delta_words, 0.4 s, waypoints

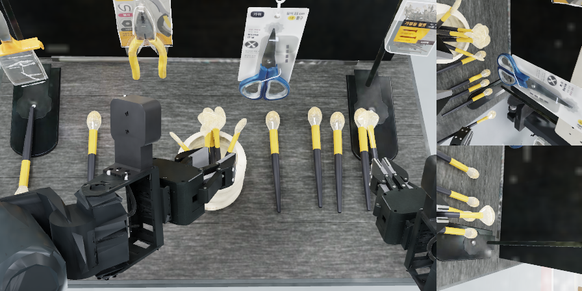R 261 761 363, -16 46 88, 99 6 15, 7. L 14 680 334, 57 52 64, 82 -39 -41, 36. Camera 875, 2 88 47, 100 -3 0

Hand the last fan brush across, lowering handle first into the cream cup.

R left 98 up 60 near 31 tipaway 17 ccw 11 tipleft 5 close 7 L right 40 up 47 away 3 tipnear 11 cw 8 tipright 12 open 1
